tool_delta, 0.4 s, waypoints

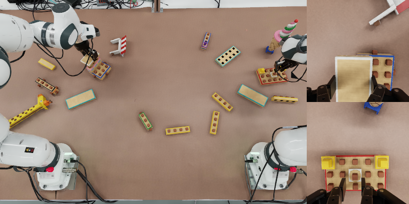R 688 958 548, -1 100 2, 99 1 14, 31. L -373 942 628, 2 100 0, 86 -2 -51, 63. Camera 1038, -1 94 35, 100 1 0

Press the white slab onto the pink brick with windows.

R500500500500500500499 L492502500502499502460
